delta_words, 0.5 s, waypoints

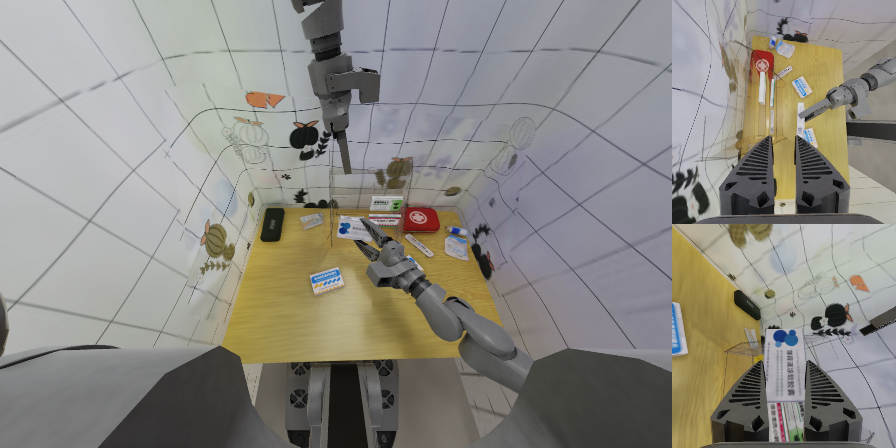R 83 525 364, -50 21 84, 19 -92 34, 75. L 30 327 458, 19 98 -6, 3 -7 -100, 40. Base. Head 0 53. Camera 745, 0 80 60, 100 0 0

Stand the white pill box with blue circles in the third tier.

R right 11 up 26 away 36 tipaway 8 tipright 1 close 3 L right 0 tipaway 0 open 1 B500500500 E500499
